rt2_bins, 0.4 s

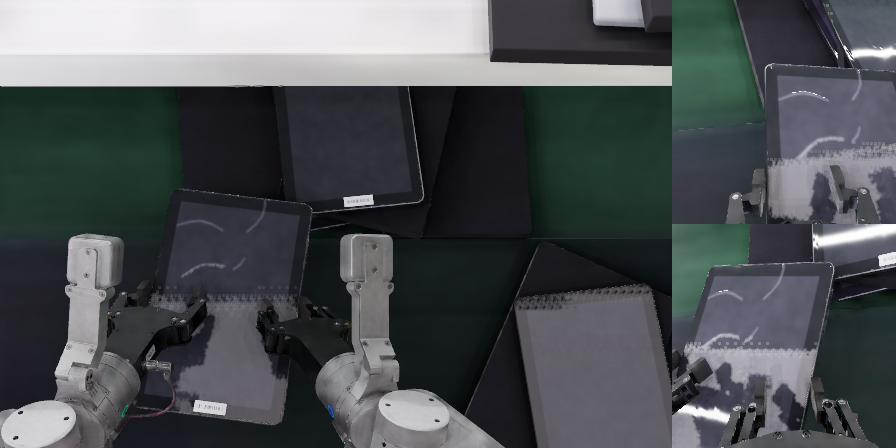R 355 99 112, 62 41 -67, 14 -90 -41, 36. L 373 224 110, 71 -25 -66, -15 -97 20, 52. Camera 132 53 1098, 31 -1 -95, -2 -100 0

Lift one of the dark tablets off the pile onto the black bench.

0 110 142 107 128 128 131 132 108 143 107 127 127 131 76
